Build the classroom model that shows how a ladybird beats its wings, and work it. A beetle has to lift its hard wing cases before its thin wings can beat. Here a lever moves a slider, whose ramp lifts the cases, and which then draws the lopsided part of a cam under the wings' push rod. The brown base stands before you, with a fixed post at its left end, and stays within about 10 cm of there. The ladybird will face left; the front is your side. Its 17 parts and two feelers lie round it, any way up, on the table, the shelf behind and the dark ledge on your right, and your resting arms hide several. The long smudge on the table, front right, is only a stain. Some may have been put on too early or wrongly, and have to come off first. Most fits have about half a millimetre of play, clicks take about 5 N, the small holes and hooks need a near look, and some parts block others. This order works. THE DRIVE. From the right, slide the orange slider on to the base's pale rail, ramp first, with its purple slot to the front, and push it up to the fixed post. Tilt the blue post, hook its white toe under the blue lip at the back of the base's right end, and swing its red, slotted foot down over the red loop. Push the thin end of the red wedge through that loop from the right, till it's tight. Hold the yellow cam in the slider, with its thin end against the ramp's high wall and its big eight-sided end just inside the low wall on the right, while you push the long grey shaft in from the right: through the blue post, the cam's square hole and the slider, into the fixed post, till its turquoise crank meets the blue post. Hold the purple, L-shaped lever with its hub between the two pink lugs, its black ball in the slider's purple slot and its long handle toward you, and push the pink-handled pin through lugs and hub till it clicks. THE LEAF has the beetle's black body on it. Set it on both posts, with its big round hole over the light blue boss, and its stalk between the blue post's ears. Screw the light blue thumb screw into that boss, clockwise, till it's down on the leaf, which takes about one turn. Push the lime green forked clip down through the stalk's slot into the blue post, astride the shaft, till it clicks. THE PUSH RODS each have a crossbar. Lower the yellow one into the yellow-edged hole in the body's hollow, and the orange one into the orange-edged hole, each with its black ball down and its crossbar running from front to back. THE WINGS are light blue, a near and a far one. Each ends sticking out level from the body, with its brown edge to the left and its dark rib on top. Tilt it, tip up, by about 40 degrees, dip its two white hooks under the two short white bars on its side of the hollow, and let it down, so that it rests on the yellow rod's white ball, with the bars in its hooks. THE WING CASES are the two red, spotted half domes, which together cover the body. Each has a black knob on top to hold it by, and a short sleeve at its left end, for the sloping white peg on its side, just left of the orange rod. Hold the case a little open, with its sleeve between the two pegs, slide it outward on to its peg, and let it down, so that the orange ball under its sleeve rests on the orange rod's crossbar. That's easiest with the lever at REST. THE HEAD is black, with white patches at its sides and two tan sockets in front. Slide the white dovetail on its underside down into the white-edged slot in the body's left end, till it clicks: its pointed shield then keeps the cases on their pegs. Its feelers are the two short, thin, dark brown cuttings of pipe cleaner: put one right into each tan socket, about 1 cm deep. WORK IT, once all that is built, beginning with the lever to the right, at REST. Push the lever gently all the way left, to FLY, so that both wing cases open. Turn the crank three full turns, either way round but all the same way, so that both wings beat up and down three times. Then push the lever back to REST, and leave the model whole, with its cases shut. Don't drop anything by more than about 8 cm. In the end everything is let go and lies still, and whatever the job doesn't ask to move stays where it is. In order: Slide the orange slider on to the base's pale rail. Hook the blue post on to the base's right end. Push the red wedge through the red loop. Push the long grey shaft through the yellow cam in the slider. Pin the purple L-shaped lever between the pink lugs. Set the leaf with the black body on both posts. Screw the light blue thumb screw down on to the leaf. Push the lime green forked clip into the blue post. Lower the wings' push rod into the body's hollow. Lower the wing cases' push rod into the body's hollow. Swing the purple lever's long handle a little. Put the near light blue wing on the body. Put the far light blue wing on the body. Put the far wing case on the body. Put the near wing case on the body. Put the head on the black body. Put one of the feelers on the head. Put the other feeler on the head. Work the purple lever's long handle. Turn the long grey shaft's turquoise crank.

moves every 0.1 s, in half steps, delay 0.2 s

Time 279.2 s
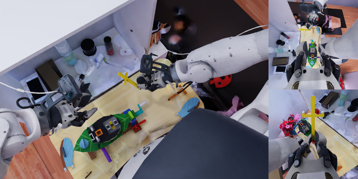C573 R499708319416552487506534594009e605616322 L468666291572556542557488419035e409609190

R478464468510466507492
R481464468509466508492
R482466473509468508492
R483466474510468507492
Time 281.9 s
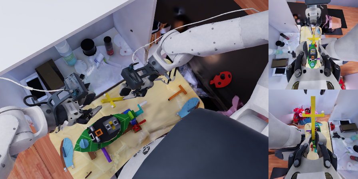C573 R486687301429544445443511582009e593611324 L471669293572555542557488418035e409609194

L515510503
L513508502
L514508504
L514508504
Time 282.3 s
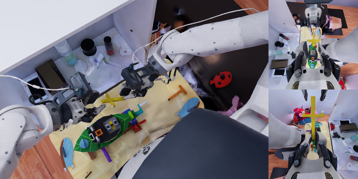C573 R486687301429544445443511582009e593611324 L473671295572555542557488418035e409609197

L509506501
L506502499
L504502498500500500465
L504502498500500500465
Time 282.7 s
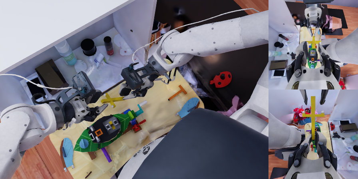C573 R486687301429544445443511582009e593611324 L475672295572556542557488418035e409609198

L504500498500502500477
L503500499500502500491
L503500499500500500491
L501500498500500500491
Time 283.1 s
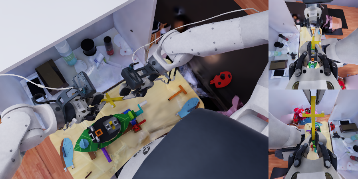C573 R486687301429544445443511582009e593611324 L475672295572556542557488418010e409609198

L500500500
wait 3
R500500500499500502514
R500502500499500502514
R512492511500500500512
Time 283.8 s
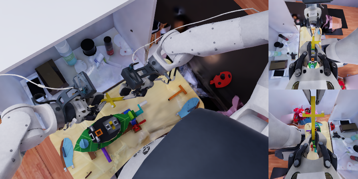C573 R486687301429544445443511582010e593611324 L475672295572556542556488418010e409609198

R523484520
R523484523
R518490519
R516492516
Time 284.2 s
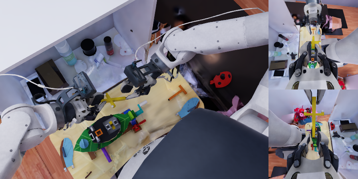C573 R489685303430544444443511581022e596611323 L475672295572555542556488418010e409609198

R513492513
R512494511
R512494511
R512494511
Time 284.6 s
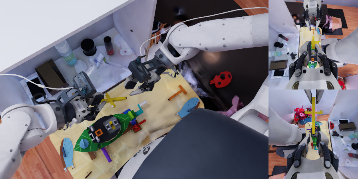C573 R492683305429544445443511581022e599611322 L475672295572556542556488418010e409609198

R511494509
R507498507
R504500505
hold
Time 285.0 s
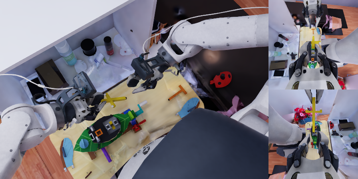C573 R494682307429544445443511581022e601611321 L475672295572556542556488418010e409608198

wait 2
R488518514 L501522496497502508491
R474536524 L499544490493502517491
R465550527498502499500 L500552486488502521491
R462556528497504498500 L501548484488504521491
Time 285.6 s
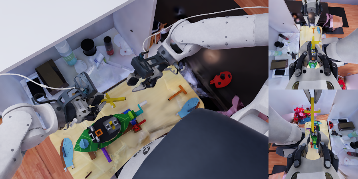C573 R493684309429544445443510582022e600612322 L475674295570559541557490418010e409608199

R462558528 L501544488491504521491
R463560523498502499500 L499544487491502521491
R464562522498504499500 L500544486491502521491
R465564520497504498500 L500544486491504521491
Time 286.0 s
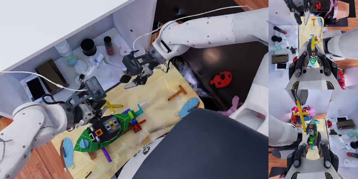C573 R486695315428544446445512583022e590618328 L475684293561571535557492418010e410606204

R478542512 L499530490493502514491
R478546507499502497500 L499528490493502514491
R473558508498502499500e451530513 L498536489492502519491
R471570507497502498500 L499544487491504521491
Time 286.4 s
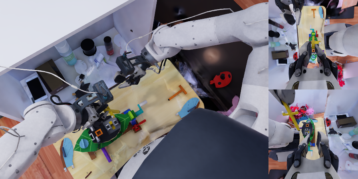C573 R480705319428544447447514584022e581624332 L474692291552580530556495418010e413603209

R482550505 L501528491494502513491
R484550499498502499500 L501528491494502513491
R481560497498504499500 L498538489491502518491
R482574491498504496500 L499544487489504519491
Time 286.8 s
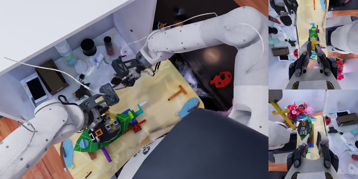C573 R475716320427545448449515584022e572631334 L474699289542587526556498417010e415602215

R487548494 L498528492492502512491
R490548486497502498500 L499528494493500514491
R489560483 L496534495492500519491
R493574474497502498500 L500538493489504519491
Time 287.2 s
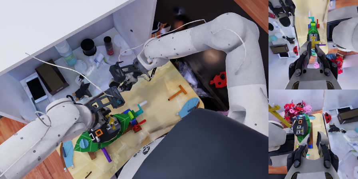C573 R473728320427546449451517586022e567638335 L474705288532593520555499416010e419600222

R495550482 L498526496494502513491
R497544479497502501500 L500524500498500506491
R496544478497504501500 L498526499
R503548471 L498528496497500501491
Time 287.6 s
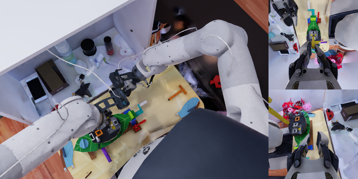C573 R471739316426546450453518586022e562646335 L473712287522596515554501416010e423600229

R501538477 L497522498
R498526484 L498516499499500502491
R500522486498502499500 L498508499
R500518486
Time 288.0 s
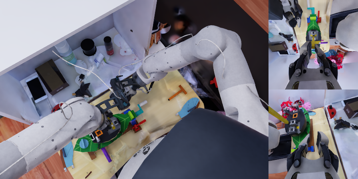C573 R472747312426545450454520587022e560651335 L473716287522597514554501416010e423602231

R500516486
R500514486
R499512487
R499512490
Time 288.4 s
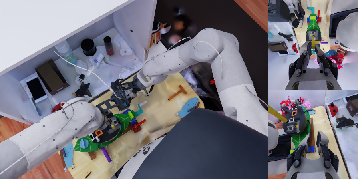C573 R472751310426546451455520587022e560654334 L473717287521597514554501416010e423603232

R499512490
R498508492
R497504493
R498500496
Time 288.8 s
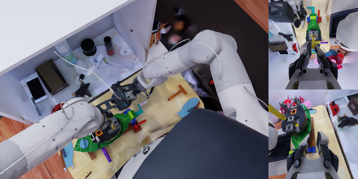C573 R472753309426546451455520587022e559655334 L473717287521597514554501416010e423603232

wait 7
L500518500
L500532500
L502528497
L501522498
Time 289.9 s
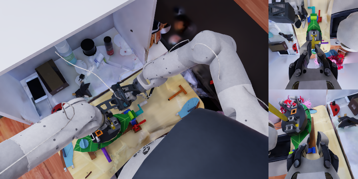C573 R472753308426545451455520587022e559656334 L473719287521597515554501416010e423604232

L500522500
L500522500
L501518498
L500516500
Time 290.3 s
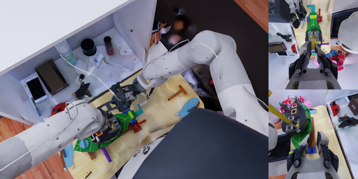C573 R472753308426545451455520587022e559656334 L473723287521597514554501416010e423606235

L500512500
L502512501
L502514501
L500514500
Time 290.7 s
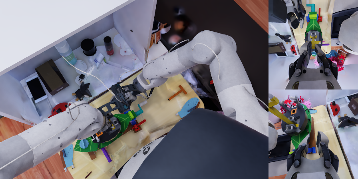C573 R472753308426545451455520587022e559656334 L473726287521597514554501416010e423608236

L500508500
hold
hold
hold
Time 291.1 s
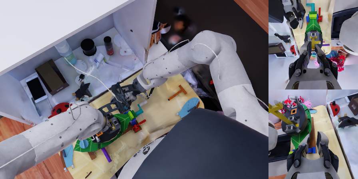C573 R472753308426545451455520587022e559656334 L473728287521597514554501416010e423610237

L500514500
L500528500
L500534500
L500534500
L500534500
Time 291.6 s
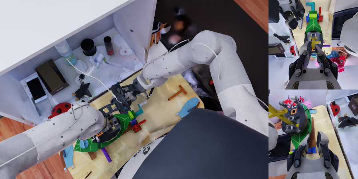C573 R472753308426545451455520587022e559656334 L473731287521597514554501416010e423612238

L500532500
L500520500
L500518500
L500520500
